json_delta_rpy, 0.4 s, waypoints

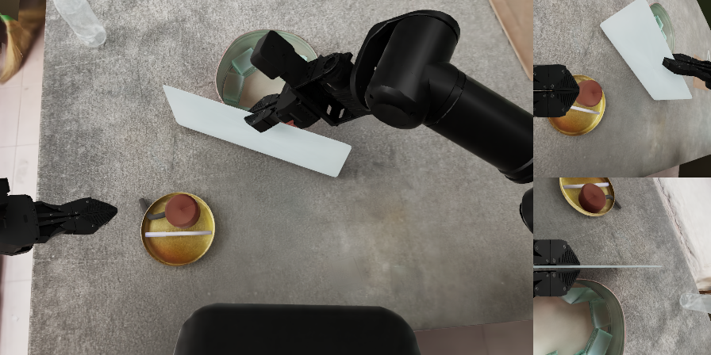R 453 48 141, 11 59 -80, 93 -34 -12, 5. L 268 306 146, 25 -70 -67, -94 -33 0, 0. Camera 143 1 854, 26 3 -96, 1 -100 -3

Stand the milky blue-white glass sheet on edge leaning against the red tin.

{"right": {"position": {"x": 1.9, "y": 2.7, "z": 3.3}, "rotation": {"roll": 0.5, "pitch": -0.3, "yaw": 0.0}, "grip": 0.00}, "left": {"position": {"x": 1.9, "y": 2.5, "z": 3.2}, "rotation": {"roll": -0.1, "pitch": -0.3, "yaw": 0.1}}}
